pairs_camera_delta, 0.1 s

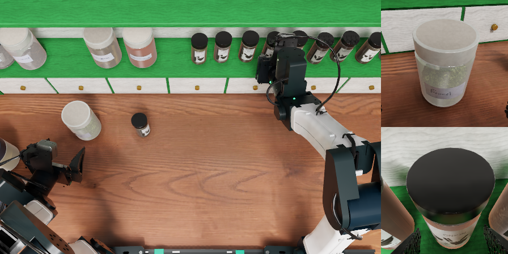R 222 -193 871, 0 -65 76, 100 -1 -1, 54. L -333 53 845, 25 -74 63, 97 23 -12, 102. Camera 906, 0 -36 -93

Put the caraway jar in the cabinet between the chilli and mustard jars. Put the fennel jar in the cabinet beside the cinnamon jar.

R: position x=-12 y=+29 z=-26 rotation rx=+1.6 ry=-1.2 rz=-2.1 grip=-1 | L: position x=+0 y=+0 z=+0 rotation rx=+0.0 ry=-0.1 rz=+0.1 grip=+1
